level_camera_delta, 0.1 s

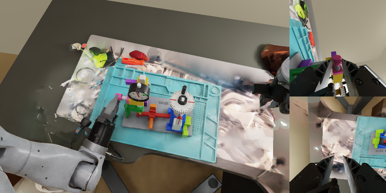R 367 621 306, 1 100 2, -99 1 16, 22. L -83 652 345, 40 -21 89, -3 -98 -22, 23. Camera 790, 0 88 48, 100 0 0

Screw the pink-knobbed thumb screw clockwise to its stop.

R500500500500500500501 L503500500500500500477
